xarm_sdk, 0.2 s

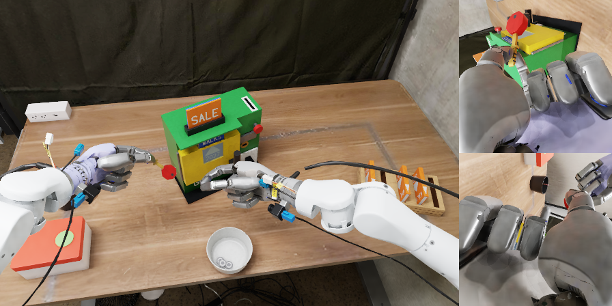R 464 70 243, -12 98 -18, -73 4 68, 30, tips -64 -140 230, -60 -179 231, -30 -142 132, -9 -145 129, 10 -152 121. L 530 173 285, -4 -94 -34, 68 22 -70, 2, tips -49 167 210, -49 177 211, -24 157 120, -4 160 116, 15 165 107. Camera 35 94 876, 62 -11 -77, -18 -98 0
right.set_servo_cartesian([464.3, 70.3, 242.5, 105.1, 44.9, -162.3])
right.set_gripper_position(269)
right.move_thumb(-64.0, -139.8, 230.5)
right.move_index(-59.5, -179.2, 231.0)
right.move_middle(-30.1, -141.9, 132.1)
right.move_ring(-9.4, -144.7, 128.6)
right.move_little(9.5, -152.0, 120.9)
left.set_servo_cartesian([529.7, 173.2, 284.7, -115.8, 39.2, 160.7])
left.set_gripper_position(15)
left.move_thumb(-48.5, 166.6, 209.5)
left.move_index(-48.9, 176.8, 211.4)
left.move_middle(-24.5, 157.5, 119.7)
left.move_ring(-3.6, 159.5, 115.9)
left.move_little(15.3, 165.5, 107.5)

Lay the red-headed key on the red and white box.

right.set_servo_cartesian([464.2, 70.3, 242.5, 105.1, 45.0, -162.3])
right.set_gripper_position(289)
right.move_thumb(-63.9, -140.1, 230.4)
right.move_index(-59.3, -178.7, 230.9)
right.move_ring(-9.4, -144.7, 128.5)
left.set_servo_cartesian([533.2, 204.5, 272.0, -114.1, 38.1, 163.7])
left.set_gripper_position(0)
left.move_thumb(-48.7, 166.4, 209.7)
left.move_index(-48.9, 177.0, 211.4)
left.move_ring(-3.6, 159.5, 116.0)
left.move_little(15.3, 165.5, 107.4)
